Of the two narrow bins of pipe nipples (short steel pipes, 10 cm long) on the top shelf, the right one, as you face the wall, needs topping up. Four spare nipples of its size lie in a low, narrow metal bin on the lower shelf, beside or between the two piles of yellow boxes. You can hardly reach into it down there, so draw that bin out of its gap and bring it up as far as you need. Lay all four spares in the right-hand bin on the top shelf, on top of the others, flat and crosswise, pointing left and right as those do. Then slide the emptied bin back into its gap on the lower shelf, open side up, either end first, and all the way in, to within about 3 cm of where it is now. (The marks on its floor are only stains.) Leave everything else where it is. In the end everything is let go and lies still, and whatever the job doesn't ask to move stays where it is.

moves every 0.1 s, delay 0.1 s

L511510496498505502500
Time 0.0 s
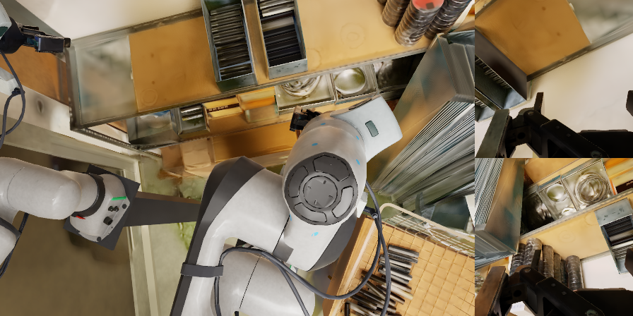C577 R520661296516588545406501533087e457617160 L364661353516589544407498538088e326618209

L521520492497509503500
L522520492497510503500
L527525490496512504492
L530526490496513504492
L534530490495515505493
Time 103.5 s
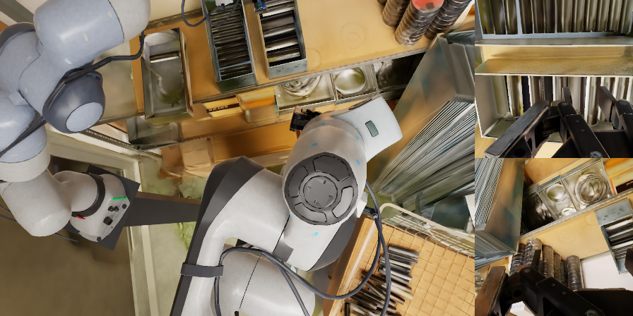C577 R520661296516588545406501533087e457617160 L476714395498600506483494598035e393623310

L453495479498502499500
L451494479498502499500
L449494478498502498500
L445494477497502498500
L453494478497502498500
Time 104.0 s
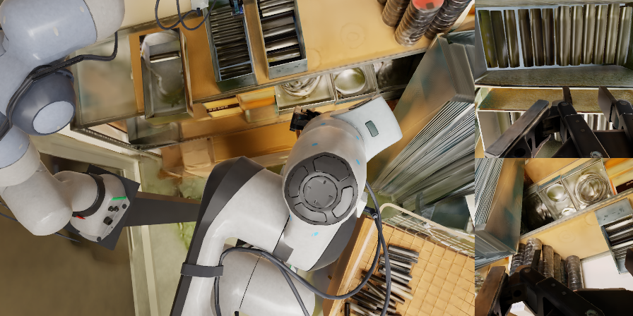C577 R520661296516588545406501533087e457617160 L461714394497600505485494599035e385614306

L451494478497502497500
L451494478497502497500
L448495477497502497500
L456495477497501497500
L455495477497501496500
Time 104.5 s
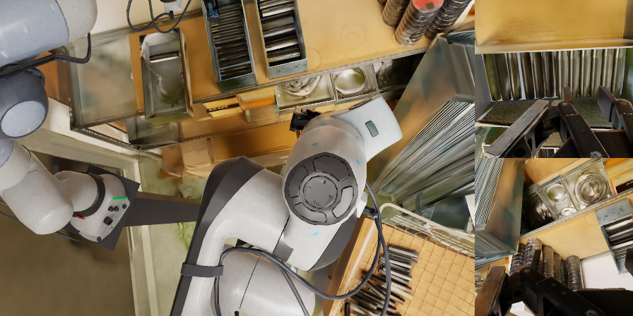C577 R520661296516588545406501533087e457617160 L445715393496600504487496599035e377607302

L454496476497501496500
L450497476497501495500
L458497476497501495500
L457499476497501495500
L457500475497501495500
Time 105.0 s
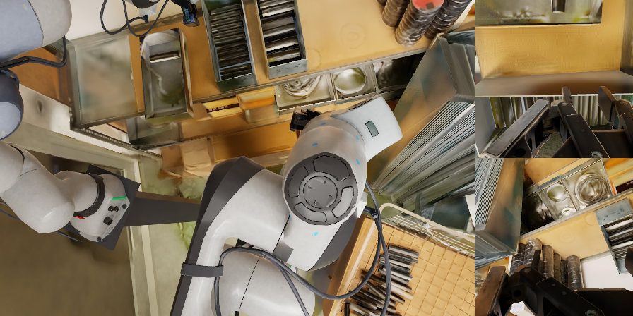C577 R520661296516588545406501533087e457617160 L429715391496600503488497599035e370602299

L453502475497501495500
L461501476497500495500
L460503476497500495500
L459506476498500495500
L456509476498501495500
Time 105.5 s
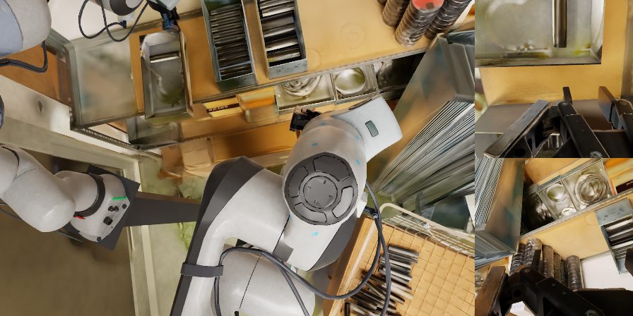C577 R520661296516588545406501533087e457617160 L414718389497600501488498599035e364599296

L463507477498500495500
L464511477498500495506
L466515477498500495506
L465519477498500494505
L471527478498500495500
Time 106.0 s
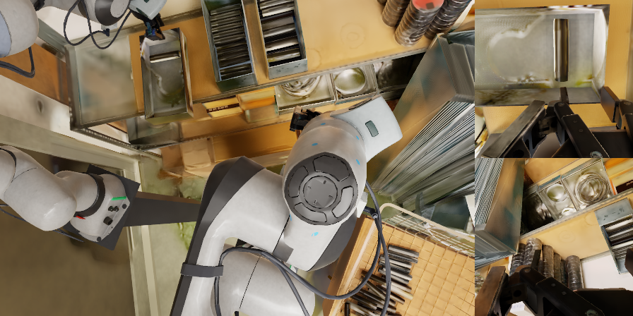C577 R520661296516588545406501533087e457617160 L400724388497600500489500599041e361597294

L479529479498500495500
L487529481498500495500
L495522484499500496500
L498521487499500496500
L499519489499499497500
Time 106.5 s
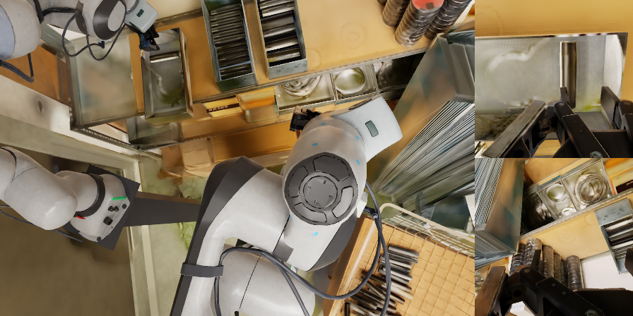C577 R520661296516588545406501533087e457617160 L393733385499600499490500599041e360598296

L500518489499499497500
L500517489499499497500
L501515489499499496500
L501513488499499496500
L501511488499499496500
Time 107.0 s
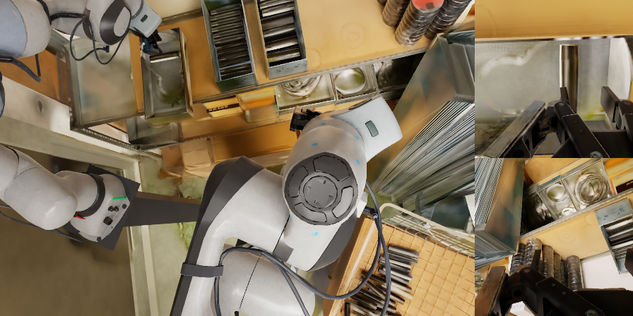C577 R520661296516588545406501533087e457617160 L393739385499600500490500599041e362600299

L501511488499500497500
L501510488499500497500
L501507488499499497500
L501504488499499497500
L501502488499499496500
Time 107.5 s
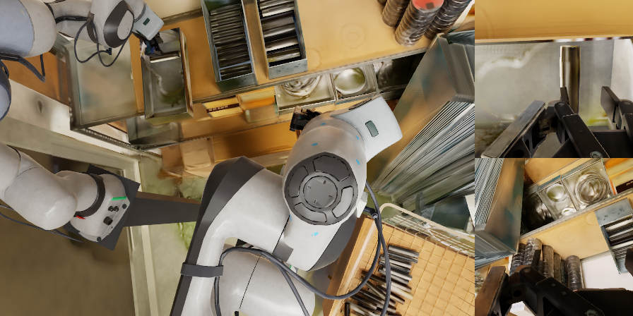C577 R520661296516588545406501533087e457617160 L393742385498600500490500600041e364601301

L501501488499499496500
L501501488499499496500
L500500489
L499498491
L499496494
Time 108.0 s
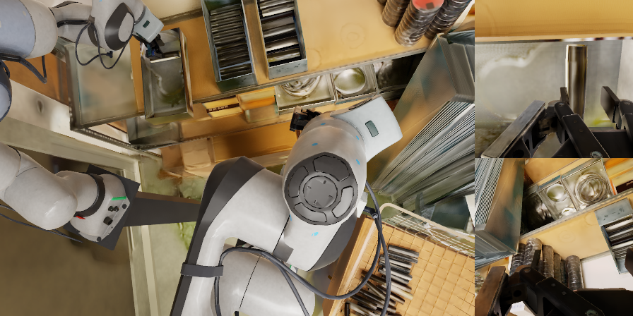C577 R520661296516588545406501533087e457617160 L393744383501600499489501599041e364601301

L499494496
L500494498
L500495499
L500498499
hold
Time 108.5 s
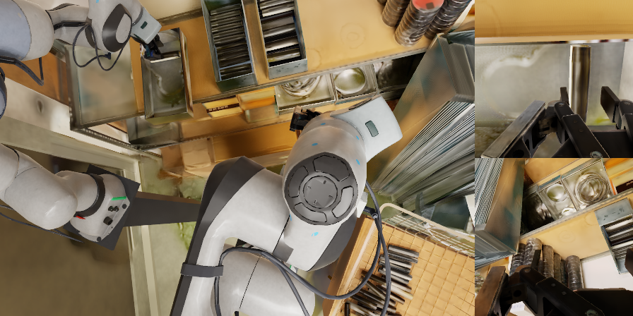C577 R520661296516588545406501533087e457617160 L393743382502600499489501599041e363600300

hold
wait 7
L501506499499501501500
L502511497498501502500
L501516497
L501520499
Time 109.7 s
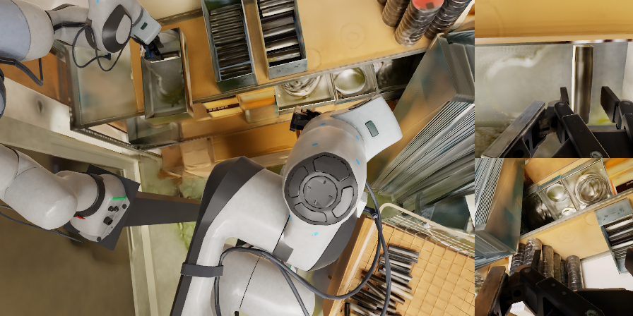C577 R520661296516588545406501533087e457617160 L393743381502600498490502599041e363600300

L501522501500500502500
L501522504
L502521506502500502500
L502519506
L502517505
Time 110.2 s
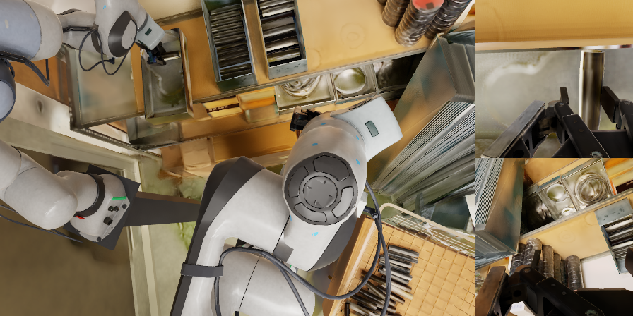C577 R520661296516588545406501533087e457617160 L393749380500600497490503599041e365602303

L503515506
L503511507
L504508507
L504506508
L504504508
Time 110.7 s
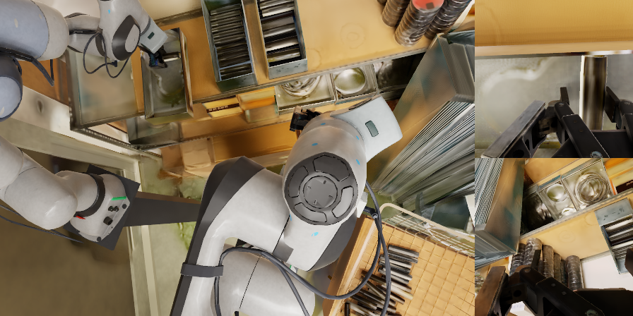C577 R520661296516588545406501533087e457617160 L393752379499600497491503600041e366604305

L504504508503500500460
L504504508503500500460
L503504506502499501460
L502504503501499501474
L502504502501499501474
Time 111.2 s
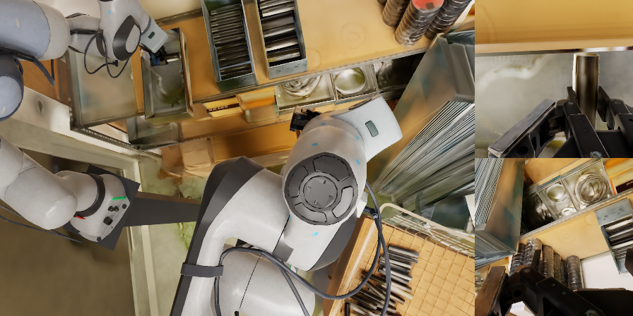C577 R520661296516588545406501533087e457617160 L393752381500600499491501600026e366604305

L501504502500499501474
L500500500500500500490
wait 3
L500483499
L500466500
L501444500
L501424499
L506412499501500501490
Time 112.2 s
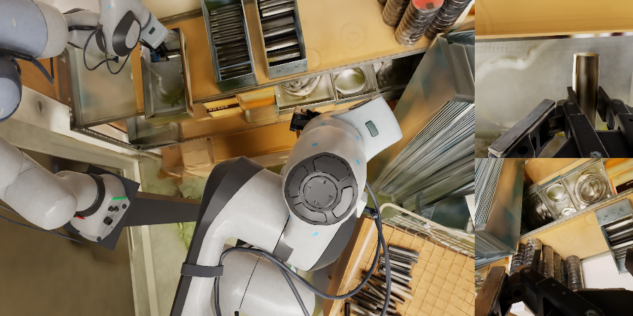C577 R520661296516588545406501533087e457617160 L395748383501600499491501600026e365603303

L502429496
L507432496
L517439499503499503490
L527439504503499503490
L535449508504499503490
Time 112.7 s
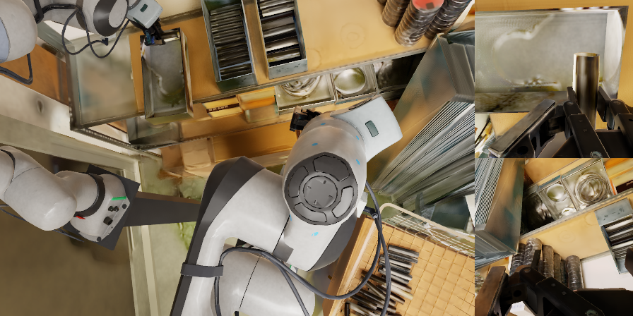C577 R520661296516588545406501533087e457617160 L402725384502600501490499599026e360597293

L537459509504499503490
L535469510504499504490
L534479512504499505490
L535486515504499505490
L537491518504498505490
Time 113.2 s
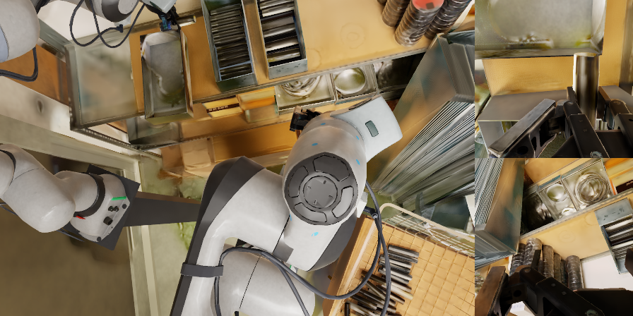C577 R520661296516588545406501533087e457617160 L419713387503600506489494599026e362597291

L539494519504498505490
L539495520504498505490
L539494520504499505490
L539493521505499505490
L539493521505498505490
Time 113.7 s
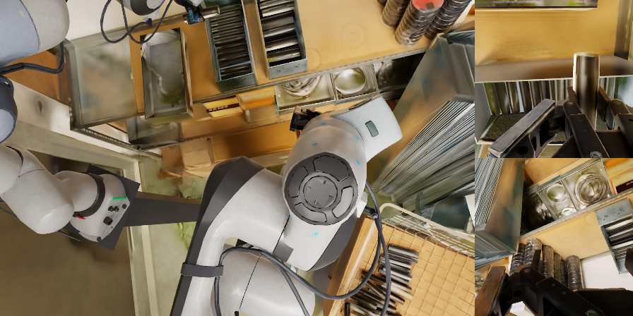C577 R520661296516588545406501533087e457617160 L437713392502599510488490599026e371601297

L539492521505498505490
L539493521505498505490
L539493522505498505490
L539494523505498505490
L526493520504498504490
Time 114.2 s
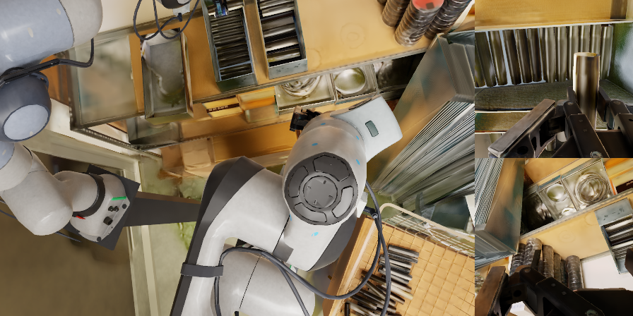C577 R520661296516588545406501533087e457617160 L455714397501599514486486598026e380608302

L526493520504499504490
L528493521505498504490
L533492522505498505490
L539493523506498505490
L539495523506498505490
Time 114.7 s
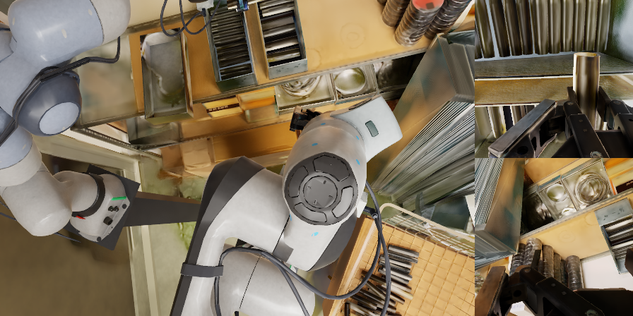C577 R520661296516588545406501533087e457617160 L468715401501599517486483598026e388617307

L535495523505498504490
L528495522505498504490
L515492520504498504490
L510490518504498504490
L507488516504498504490
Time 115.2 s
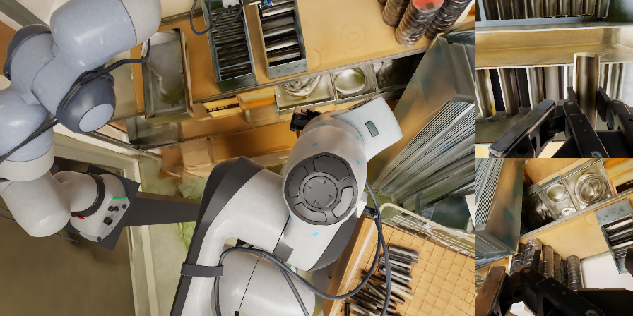C577 R520661296516588545406501533087e457617160 L482718405500598519485481597026e397628311

L506487515504498504490
L506487513504498504490
L505487513504498504490
L504488512504498504490
L503488513505498504490
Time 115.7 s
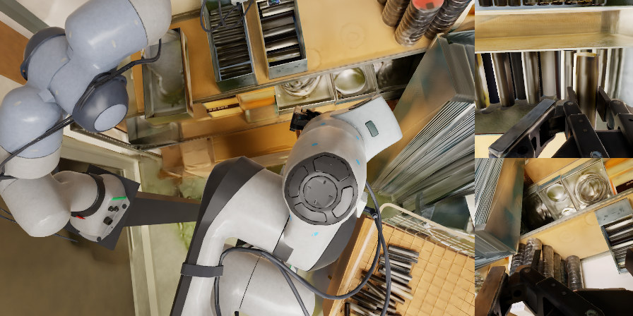C577 R520661296516588545406501533087e457617160 L487719407499598520485480597026e400634313

L503488513505498503490
L500487512504499503490
L496486510504499504490
L494486509504498504490
L493485509504498504490
